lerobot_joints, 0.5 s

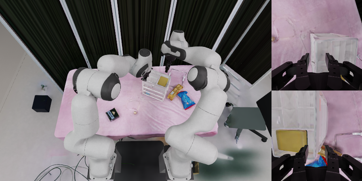R joints -29 47 38 -85 -21 110 -99, 654 -234 281, -23 12 -97, 88 -40 -26, 36. L joints -12 26 -17 -115 14 147 -148, 564 -58 295, 13 -6 -99, 89 -42 15, 36. Camera -181 -4 1350, 51 2 -86, 0 -100 -3
{"right_j1.pos": -29.4, "right_j2.pos": 47.4, "right_j3.pos": 37.6, "right_j4.pos": -84.9, "right_j5.pos": -20.9, "right_j6.pos": 110.1, "right_j7.pos": -99.1, "right_grip.pos": 42, "left_j1.pos": -11.8, "left_j2.pos": 25.8, "left_j3.pos": -17.1, "left_j4.pos": -114.8, "left_j5.pos": 14.2, "left_j6.pos": 147.5, "left_j7.pos": -148.0, "left_grip.pos": 42}

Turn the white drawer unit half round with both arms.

{"right_j1.pos": -28.1, "right_j2.pos": 48.8, "right_j3.pos": 36.8, "right_j4.pos": -83.5, "right_j5.pos": -21.3, "right_j6.pos": 109.9, "right_j7.pos": -98.2, "right_grip.pos": 42, "left_j1.pos": -14.3, "left_j2.pos": 26.2, "left_j3.pos": -14.6, "left_j4.pos": -114.5, "left_j5.pos": 12.4, "left_j6.pos": 148.0, "left_j7.pos": -146.9, "left_grip.pos": 42}
